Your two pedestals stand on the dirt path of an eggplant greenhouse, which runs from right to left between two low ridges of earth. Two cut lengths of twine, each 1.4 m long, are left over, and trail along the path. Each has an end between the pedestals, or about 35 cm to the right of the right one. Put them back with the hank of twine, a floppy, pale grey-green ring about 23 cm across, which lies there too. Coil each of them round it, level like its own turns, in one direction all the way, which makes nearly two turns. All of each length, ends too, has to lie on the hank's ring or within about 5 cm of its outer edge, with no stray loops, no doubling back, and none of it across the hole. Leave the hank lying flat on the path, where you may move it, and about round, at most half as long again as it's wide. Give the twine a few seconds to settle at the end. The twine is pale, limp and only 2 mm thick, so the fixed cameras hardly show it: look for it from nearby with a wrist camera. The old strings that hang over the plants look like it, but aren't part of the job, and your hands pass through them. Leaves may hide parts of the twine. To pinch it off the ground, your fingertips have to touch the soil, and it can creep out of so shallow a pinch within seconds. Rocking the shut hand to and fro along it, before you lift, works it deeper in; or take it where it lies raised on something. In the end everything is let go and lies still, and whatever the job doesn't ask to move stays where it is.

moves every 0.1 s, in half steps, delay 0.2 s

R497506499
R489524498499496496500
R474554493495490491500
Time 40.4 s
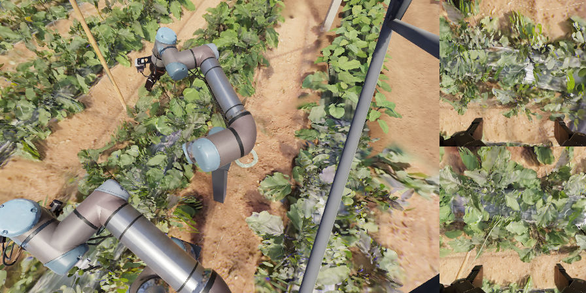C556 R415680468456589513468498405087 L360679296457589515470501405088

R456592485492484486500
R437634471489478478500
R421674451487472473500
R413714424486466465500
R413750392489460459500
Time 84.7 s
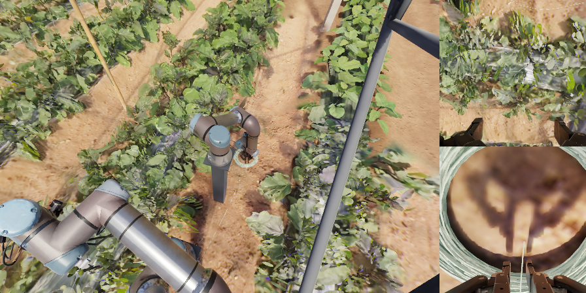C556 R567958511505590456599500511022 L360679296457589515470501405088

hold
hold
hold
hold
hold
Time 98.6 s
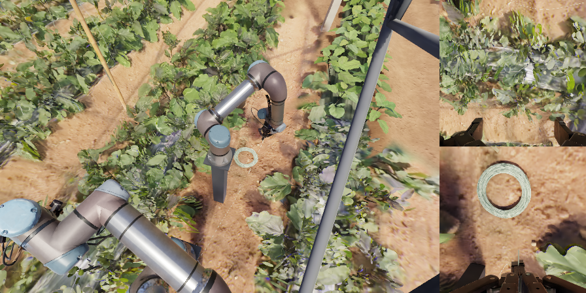C556 R589855509479593469597514478002 L360679296457589515470501405088

R417286408489524511498
R411306410489522511498
R412336418490520508498
R424370431492516507498
R441406448495512504498
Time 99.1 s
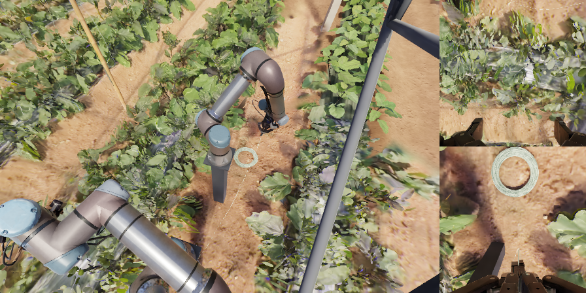C556 R579824496471590467592518466002 L360679296457589515470501405088

R462440468497508503498
R478466481
R488482492
R494490496
R497494499
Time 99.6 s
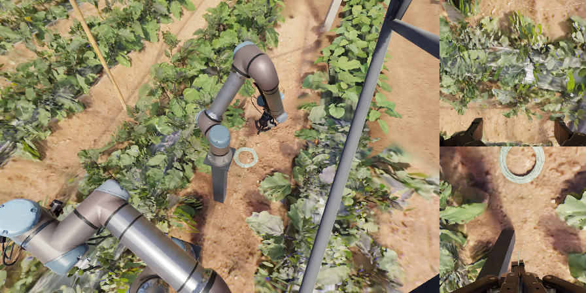C556 R571810489467588467590519460002 L360679296457589515470501405088

R499496498
hold
hold
hold
hold
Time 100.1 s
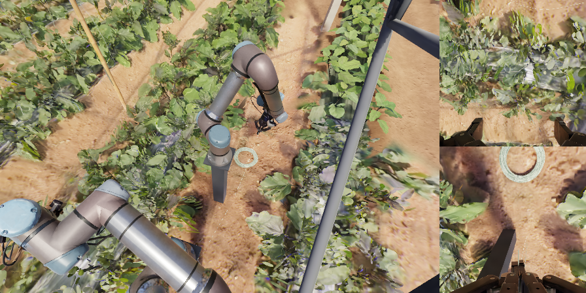C556 R570809488466588467590519460002 L360679296457589515470501405088

hold
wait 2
R524480518504502494498
R583420564514508480498
R661316626528514461498
R649326618527514464498
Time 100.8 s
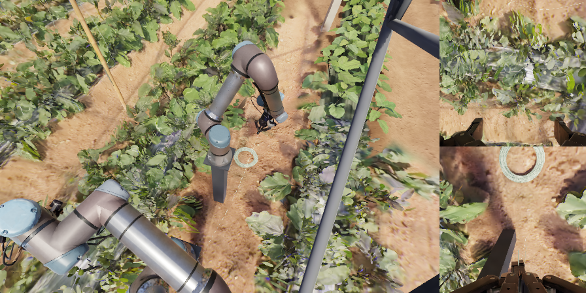C556 R571809489467589467590519460002 L360679296457589515470501405088

R615356593521510472498
R641266621532514462498
R607308594524512469498
R639174631539518452498
R604228603532514462498
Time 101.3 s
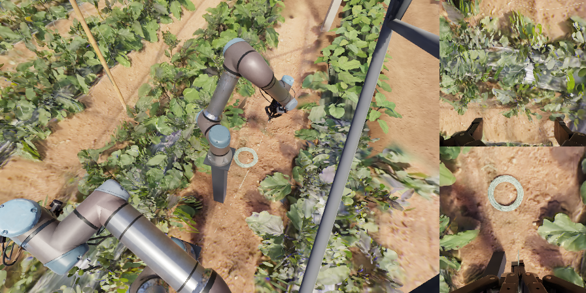C556 R591785505481596481589509455002 L360679296457589515470501405088

R573286577525510471498
R567192585537512462498
R546256564530510471498
R531302548523508476498
R518220551531510469498
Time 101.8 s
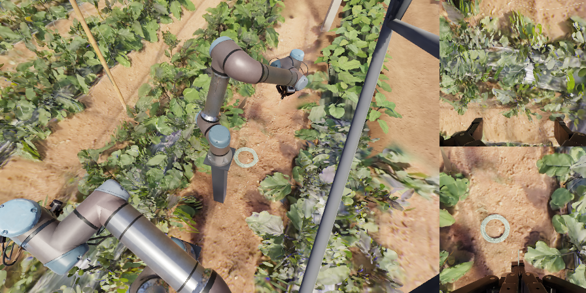C556 R607746519499600498586500450002 L360679296457589515470501405088

R508280538525506475498
R494214539531508471498
R491280527525506477498
R484298519522506481498
R485364512516504485498
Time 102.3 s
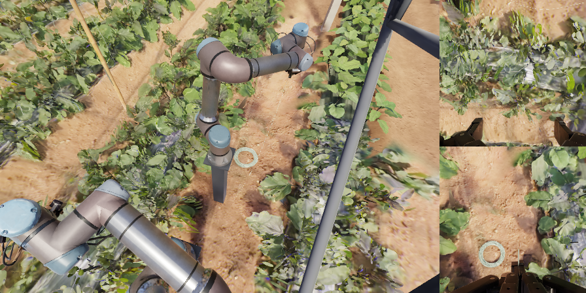C556 R610709527514598512584495445002 L360679296457589515470501405088

R488412507510502492498
R491450505507500495498
R495474504
R497488503
R499494503
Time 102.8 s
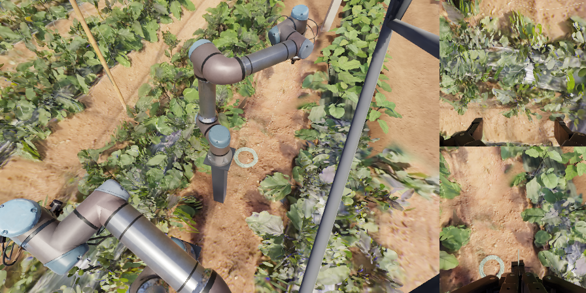C556 R609689528521596519582493443002 L360679296457589515470501405088

hold
hold
hold
hold
hold
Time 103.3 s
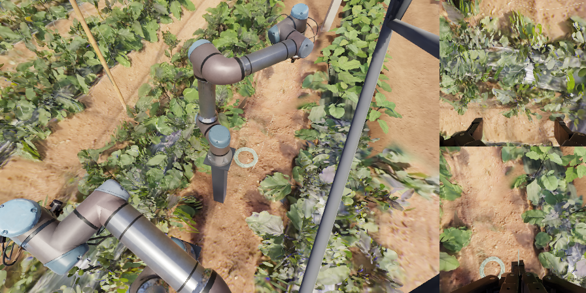C556 R608688529521596520582494444002 L360679296457589515470501405088

hold
hold
hold
hold
hold
